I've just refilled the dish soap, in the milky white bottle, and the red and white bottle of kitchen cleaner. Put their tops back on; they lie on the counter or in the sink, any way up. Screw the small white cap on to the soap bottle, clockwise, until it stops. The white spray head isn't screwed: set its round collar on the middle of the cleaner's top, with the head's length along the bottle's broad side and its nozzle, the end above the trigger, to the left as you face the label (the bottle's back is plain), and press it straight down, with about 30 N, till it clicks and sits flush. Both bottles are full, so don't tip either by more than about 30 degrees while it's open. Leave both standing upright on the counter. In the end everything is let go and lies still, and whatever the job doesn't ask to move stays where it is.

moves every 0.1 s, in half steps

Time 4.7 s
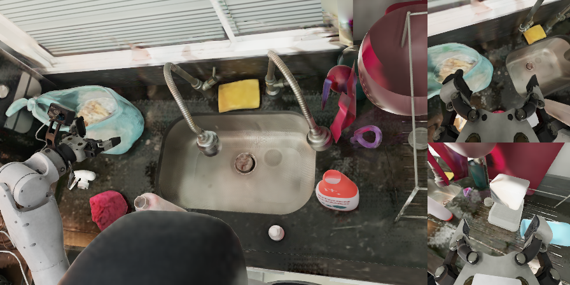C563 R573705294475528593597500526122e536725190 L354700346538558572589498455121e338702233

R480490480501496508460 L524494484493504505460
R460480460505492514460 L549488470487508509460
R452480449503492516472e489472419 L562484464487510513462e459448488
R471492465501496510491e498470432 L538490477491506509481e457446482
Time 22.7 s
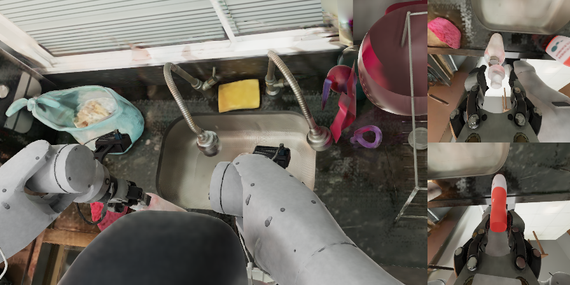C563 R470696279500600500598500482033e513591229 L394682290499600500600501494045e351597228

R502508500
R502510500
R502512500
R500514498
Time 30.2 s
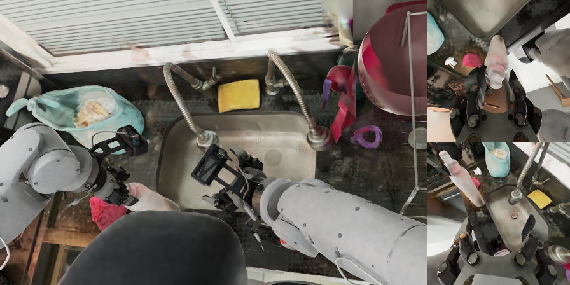C563 R439681302424546546555509583109e535599240 L390677294500600500572500430045e354595228

R443500513509496507500 L487474529502472500490
R431502510509494507500 L490480525500474500490e538478504
R429506509507494507500 L489482527500476500490e546476506
R429506511507496509500 L487482531500474502490
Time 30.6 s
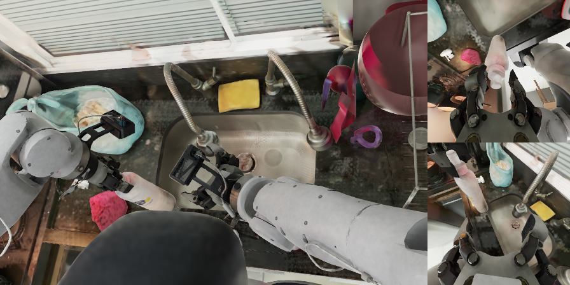C563 R426681305420539546553506585110e527601248 L388673299500600500584500445045e360592228

R431506510507496507500e459526550 L487486529500474502490
R431510512507496507500e459530550 L489486529500476502490
R428508513509496511500 L489484529500474500490
R433512512507496509500 L489484529500476500490e535488513
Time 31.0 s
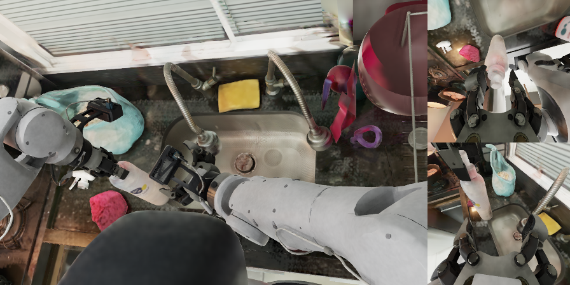C563 R412682308417531547551504586110e518607258 L386670305500600499592500461045e365590232

R433518512507496509500 L489484529500476500490e539486516
R430518518509498511500 L487484531500474502490
R434522514507498509500 L487484529500474502490
R434522514507498511500e458558544 L489484529500474502490
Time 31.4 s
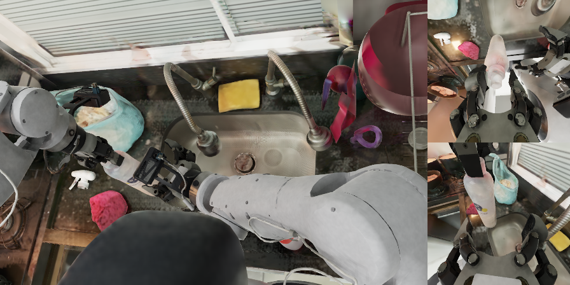C563 R399684313415522548550501587110e508615265 L384667311500600499598500479045e370589235

R432522518509498511500e462568547 L489484529500474500490
R438522516505498511500 L489486527500478500490
R444518515505498511500 L489484527500476500490e528496521
R450514515505498511500 L489484527500476500490e530496521
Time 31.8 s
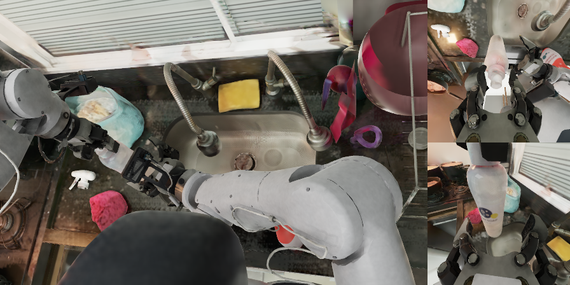C563 R387687317413513548549501587110e501626272 L382664316500600499600500497045e374588239

R459516514503500506500e484556525 L488486525500478502490
R471510509504500504500e500550524 L492492517500486502490
R477508508 L497496508
R481506510500500504500
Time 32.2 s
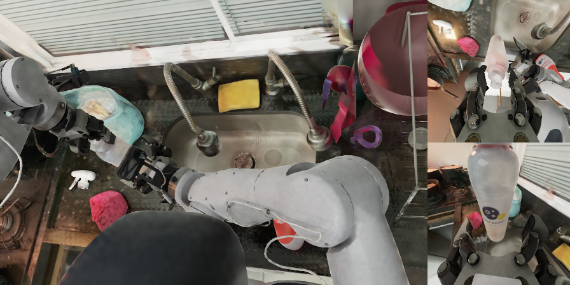C563 R382689319413509549549500587110e499634276 L381662319499600499600501504045e377588242

R481506506502500504500
R484506504e503536514
R486504505502500504500e509538515 Le518496502
R489502509 Le520496500
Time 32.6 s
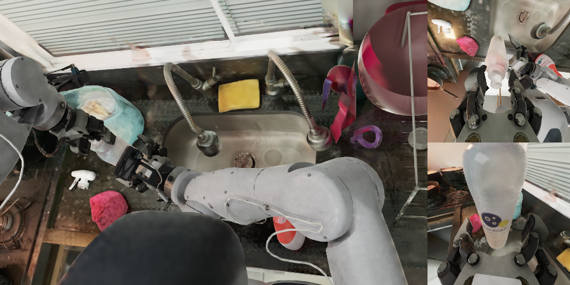C563 R379690321413507549549500587110e498640277 L381662319500600499600500505045e378588242

R489504507
R488502503502498502500
R490504499e503526508
R496504500e507522507
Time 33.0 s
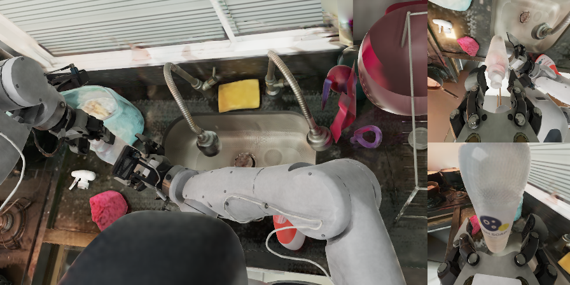C563 R377690321413505548548499588110e497643278 L381662319499600499600501505045e379588242

hold
hold
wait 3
R496500496
R495500491
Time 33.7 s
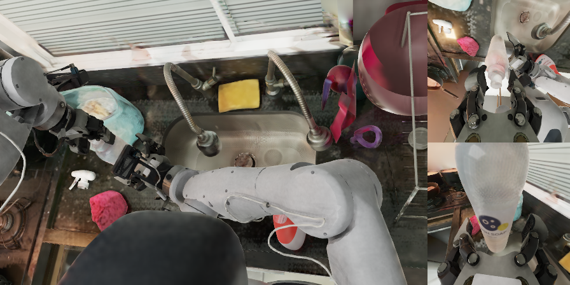C563 R377690321413505549549500587110e498644278 L381662319499600499600501505045e379588242

R495500491500500500460
R496500496500500502460
R498498498500500502460
R500500498500500500463
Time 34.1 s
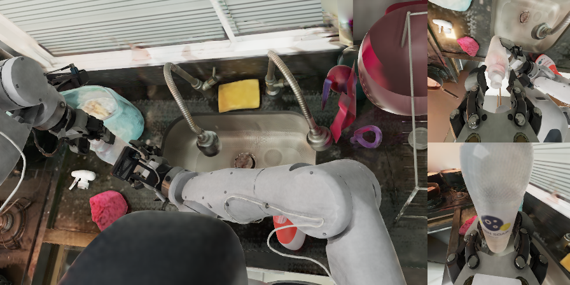C563 R376690321413505549549500587068e498644278 L381662319499600499600501505045e379588242

R500500498500500500473
R500500498500500500474
R500500498500500500474
L500500500500532500490
L500500500500564500490
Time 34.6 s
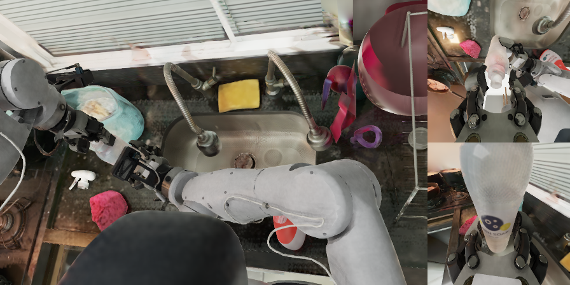C563 R376690321413505549549500587067e498644279 L381662319499600499599501488045e377588242

L500500502500572498490
Re510512505 L502500502500572498490
Re510514505 L502500502502572500490
R498498498 L502500502502574500490
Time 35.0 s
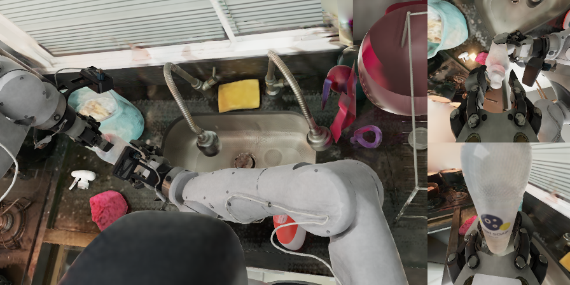C563 R377691321413505549549500587067e499646279 L380662319498600500578501437044e371590242

R498498498 L502500500500542498490e492502501
L506500501500510498490e506498501
L506502501
L506502501
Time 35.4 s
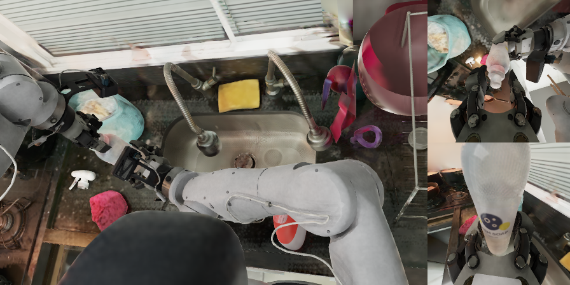C563 R377691321413505549549500587067e499646279 L380662319498600500571501429043e370590242

L506502501
L506500501
L506500501
L504500500
L504500500
L504500500
L504502500
L504502500
hold
R498498498500498500535
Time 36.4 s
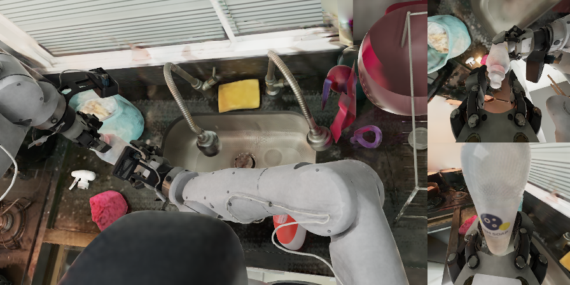C563 R377691321413505549549500587070e499646279 L380662319499600500570501429043e370590242

R498498498500498500535
R500500502500500500527
R503506506500502500508 L494500497
R503506506 L494500497
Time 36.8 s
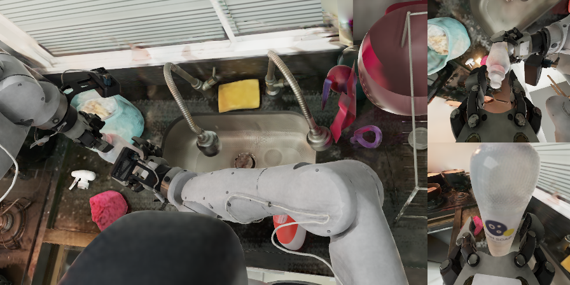C563 R376690320412504548548500588099e499646279 L381662319499600500570501429043e370590242

R504506504 L496500500
R502504502
hold
hold
R523484490496500496500 L483498508
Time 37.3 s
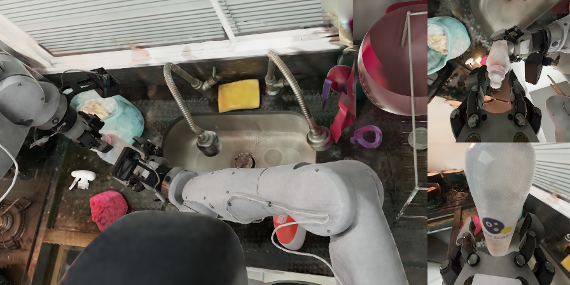C563 R377690320413506548548501588099e500645279 L380662319499600500570501429043e370590243

R544468478495500489500 L468500517
R557452475495498489500 L460502522
R538464483497498494500 L474502516
R541466488498498496500 L475510512e503502512
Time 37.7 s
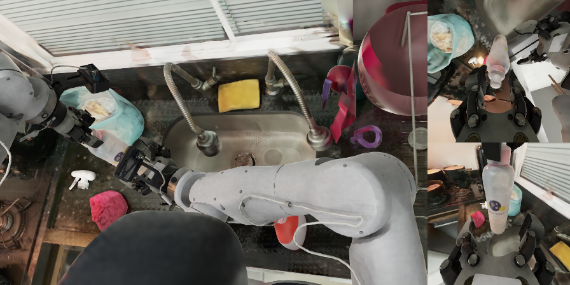C563 R386684316413512547547501588099e509636277 L374663323499600500570501429043e368592245

R552466483e563472490 L469518513500500498490e501504514
R564458484498496498500e576470487 L460522514
R543470490 L475514510
R543468492500498500500 L477524506
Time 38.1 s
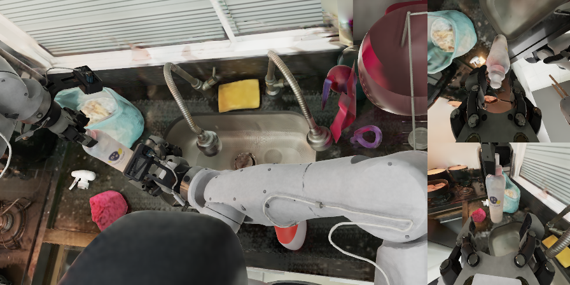C563 R396678313412514545546502589099e521631275 L368666325499600501570501429043e367593248

R554468483500494498500 L469538507
R564460484 L461550504
R545472494500498498500 L476534502
R543474490500496500500 L484534501
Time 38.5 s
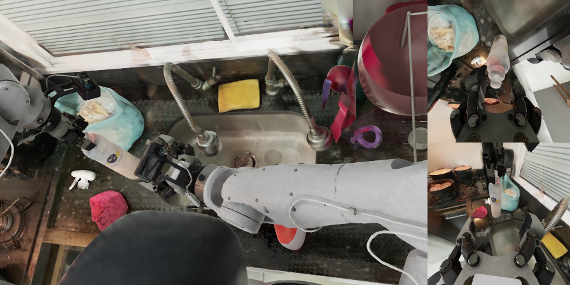C563 R405672310410515542542502591099e532626270 L361674326499600501570501429043e363595250

R556470485500494498500 L484542503
R566462486 L480552498e465524511
R547470492 L488534499e467520507
R545472490500496500500e553498471 L502532500
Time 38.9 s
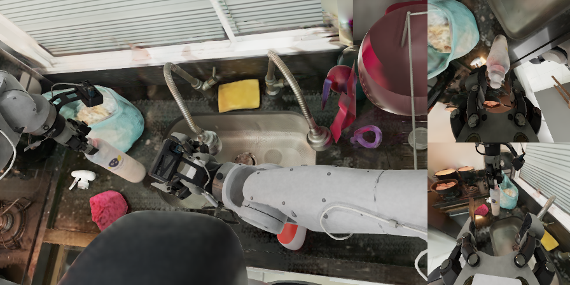C563 R415667307409516539540502592099e542622263 L358682327499600500571501429043e358599251

R556472483498494498500e564500460 L506536503
R565460488500496500500 L504546498
R543470490 L502532498e479518506
R545474492 L502518496e478516502
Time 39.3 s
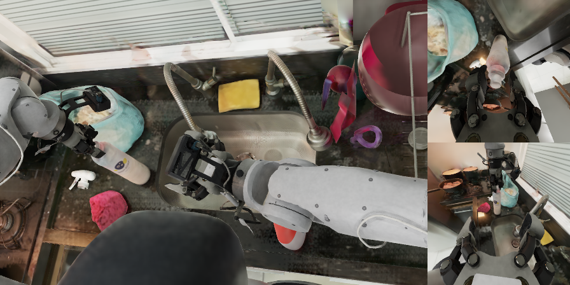C563 R426661304408517536537503593099e554622255 L358689326499600500571501429043e356601252

R556472481500496498500 L506510501
R566464482500496500500 L506508501
R545472492 L504506500
R545474488502498500500 L504506500
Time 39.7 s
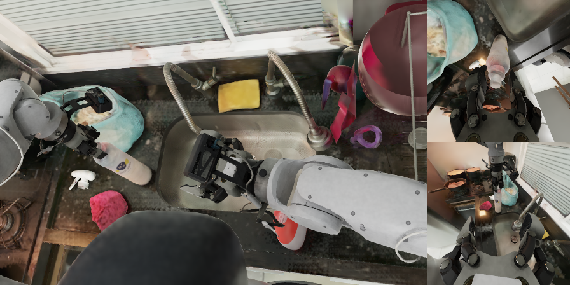C563 R436656301407517533534503594099e563623246 L358690326499600500570501429043e354602252

R556474479 L504506500
R568466482502498502500 L504506500e486510501
R545476488 L504506500e486512501
R545476488502500500481 L504506498
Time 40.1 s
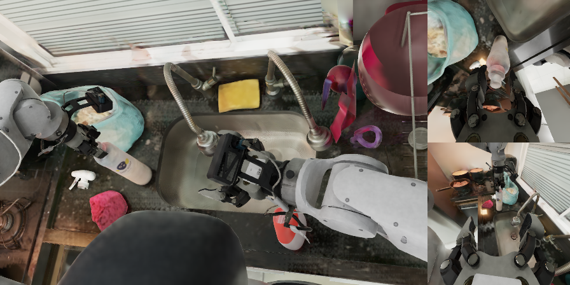C563 R446651297407517531532503595096e572628236 L358690327499600501570501429043e353603252

R554476477500496500481 L502506498
R566466480502498502488 L502506496
R545478488 L502506496
R543478486 L502506496498500500540
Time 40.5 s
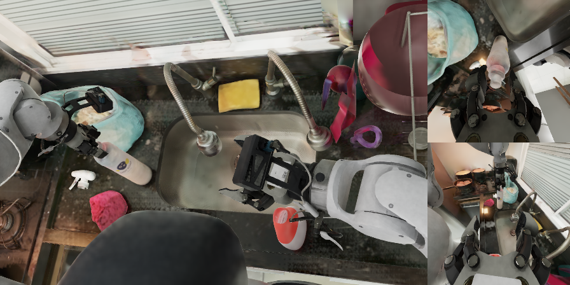C563 R457647294406516530531503595081e578634226 L358690327499600501570501429047e353603252

R555478475502496502500 L502504498498500498540
R566470476 L502504498498500498533
R545478486 L500500500500500500514
R544478484
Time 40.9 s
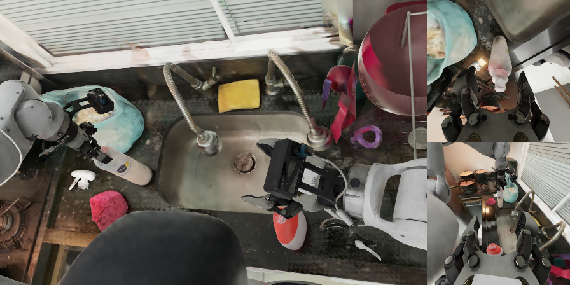C563 R467643289405515529529503596081e583644216 L358691326500600500570500429084e353603252

R555480475502498502500
R567472474
R546480484
R546478484504500504500 L489480493500498500536
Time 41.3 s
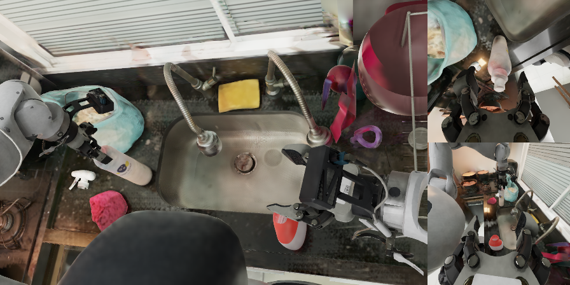C563 R477639285405514527528503596081e585654209 L358691326500600500570500429091e352603252

R557480473 L479460484500496500536
R567474474506500505500 L475450486502496498523
R546480482506500505500 L483468490502498498506
R546482482 L474496494504490498500
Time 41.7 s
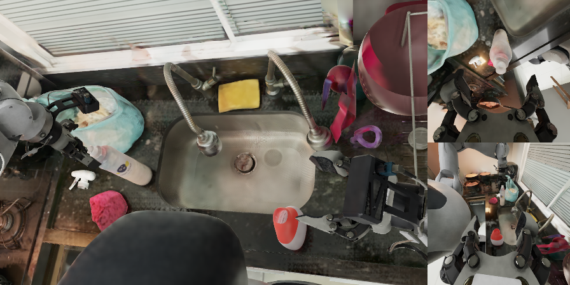C563 R488636280404512526527503596081e584665204 L354684324500600501573500431120e351602247

R557482473504500502500 L465516493506484497500
R567476472505500507500 L457522492507480495500
R546482482 L472514493504486496500
R546484482 L470516493504486496500
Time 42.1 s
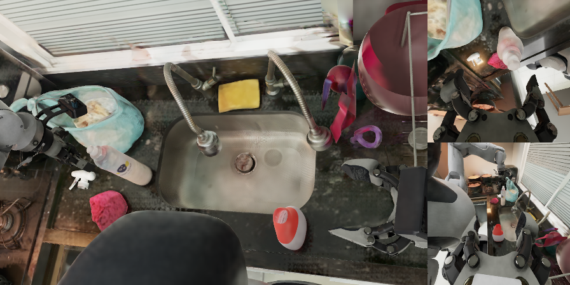C563 R498633275404509526526503596081e583673200 L347687322502600505580501440120e347604244

R557484473504500502500 L462522494507482495500
R567476472506500505500 L455530492507480495500
R546484482 L470520495504488496500
R546484482504502502500 L472520495504486496500
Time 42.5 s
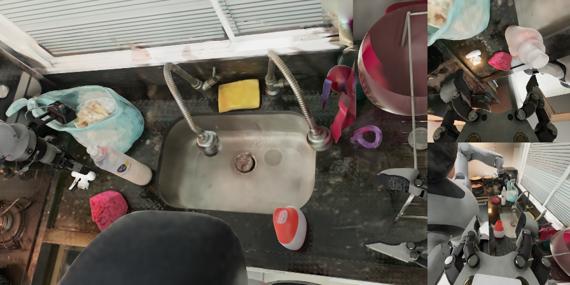C563 R509630270404507525526502597081e582678198 L339692321504600509587501450120e343607241

R557484473 L464526497506482497500
R567478472504500504500 L457534492506480497500
R544484482 L472522495504488496500
R519494494 L468528497506486497500
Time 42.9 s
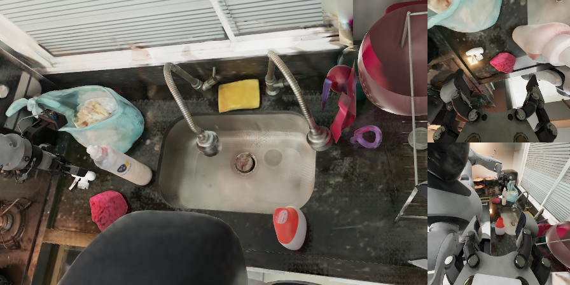C563 R518627266403505525525501597081e581681197 L332697320505599514592501461120e339610238

R504500496 L456540502510480497500
L458544496506482497500
L462546498506484497500e473534489
L455550504508482497500e471538489
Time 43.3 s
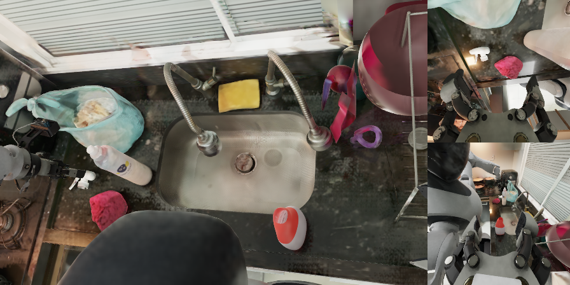C563 R519627266403505525525501597081e581681197 L323707321504598520596501473120e335615237

L462550502509482495500
L461552504508484497500
L461556504510484497500
Re499508508 L464556503508486497500
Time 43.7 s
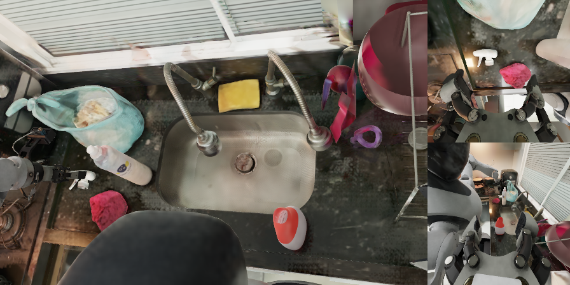C563 R519627266403505525525501597081e581681197 L315717322504596528599501484120e331621236

Re499508508 L476536500504492498500
L480528502504492500500
L480528502504492500500
L482532498502492498500
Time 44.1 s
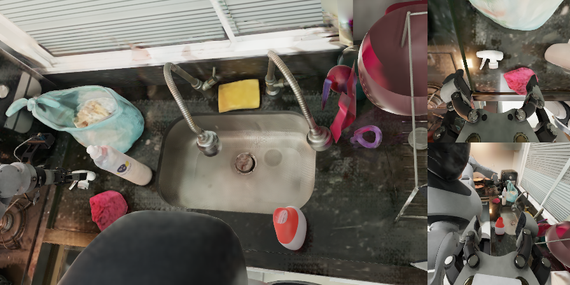C563 R519627266403505525525501597081e580682198 L311723322502595531600501490120e329625237

L486524501502494498500
L488520501502496500500
L490516501502496500500
L492514501
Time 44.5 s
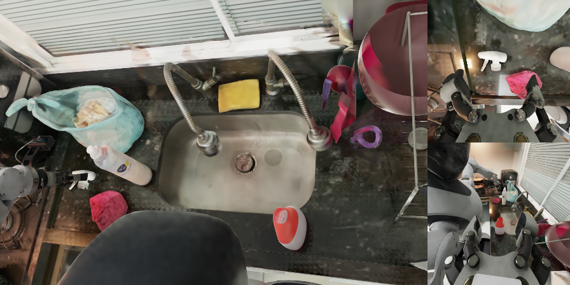C563 R519627266403505525525501597081e580682198 L309727323502595532600500493120e328627237

L490514501502496500500
L492512501
L492512499502496498500
L494510499
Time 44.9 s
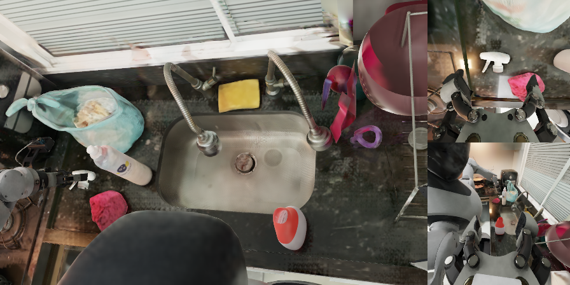C563 R519627266403505525525501597081e580682198 L307729323501594534600500495120e327629237

L498506500
hold
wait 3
L495528514502504500492
L492548523502506500492
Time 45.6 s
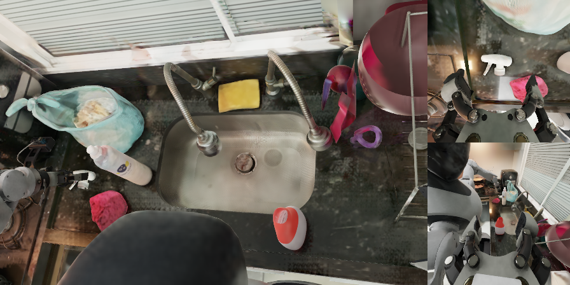C563 R519627266403505525525501597081e580682198 L306732325501594535600501494115e326633238

L497544514500502498495
L499532514
L499530516502502500500
L501532512
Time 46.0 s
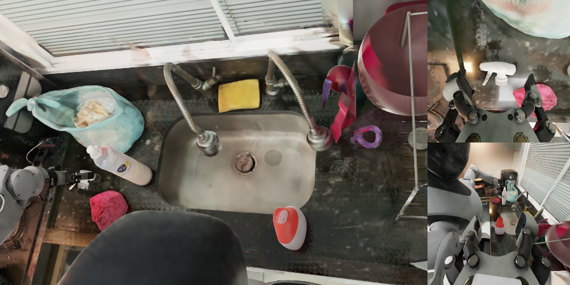C563 R519627266403505525525501597081e580682198 L306740328502594535600500493113e323643239

L501522506
L501516506
L501514508
L501516506
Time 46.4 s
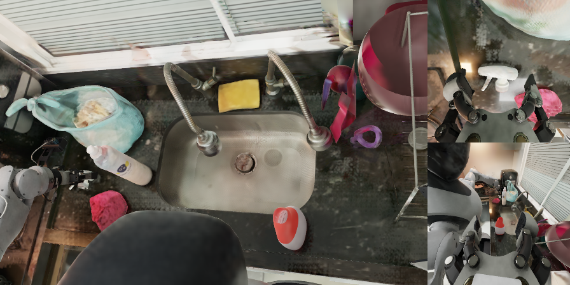C563 R519627266403505525525501597081e580682198 L306743329502594535600501492113e322652237

L501514506
L501512508
L505510513
L507504513
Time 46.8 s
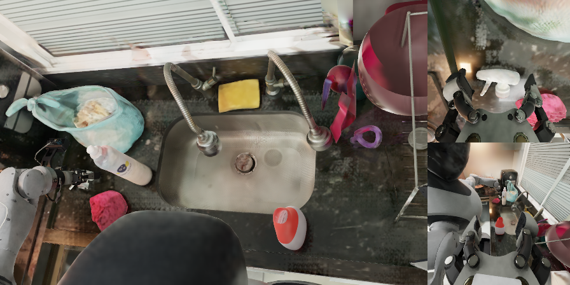C563 R519627266403505525525501597081e580682198 L306746330502594535600500493113e322663235

L503500506502500500460
L500500502500500500460
L500500500500502500460
L500500500500502500474
